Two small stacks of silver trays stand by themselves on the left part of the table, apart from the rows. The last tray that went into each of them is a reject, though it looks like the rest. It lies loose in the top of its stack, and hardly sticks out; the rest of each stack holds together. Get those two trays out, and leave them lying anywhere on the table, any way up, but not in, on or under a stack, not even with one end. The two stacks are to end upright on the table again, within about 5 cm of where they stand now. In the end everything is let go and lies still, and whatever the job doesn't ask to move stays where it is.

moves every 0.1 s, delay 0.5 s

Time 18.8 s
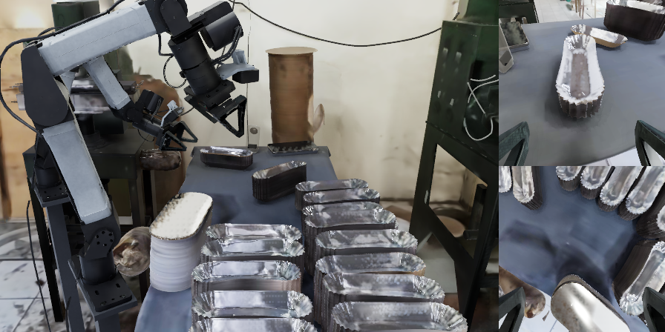C522 R490569465537590525553502415098 L452622591591535477475500403087

L534536491496499493500
L541533489496499492500
L544520493498497490500
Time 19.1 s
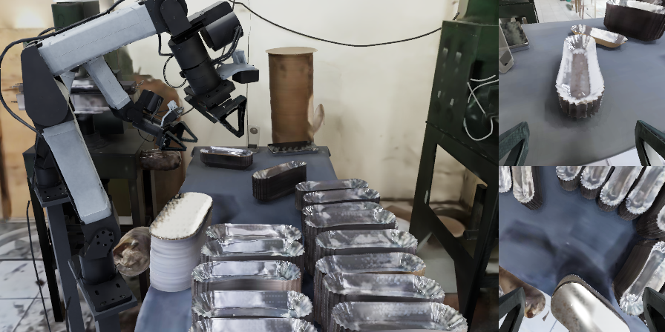C522 R490569465537590525553502415098 L452622591591535477475500403087

L544499500501496489500
L540492502502495489500
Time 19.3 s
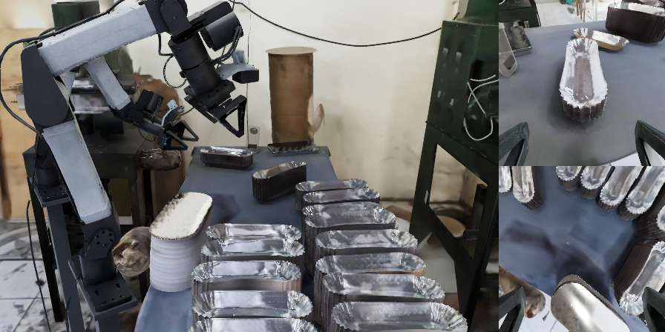C522 R490569465537590525553502415098 L454622591592532477476502403087

L529495502501495493500
L520502502500496496500
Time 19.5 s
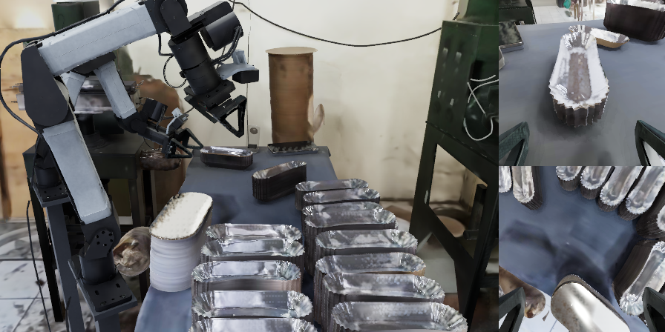C522 R490569465537590525553502415098 L458630588592531474474498404087

L512507502499496499494
L509508503499496500494
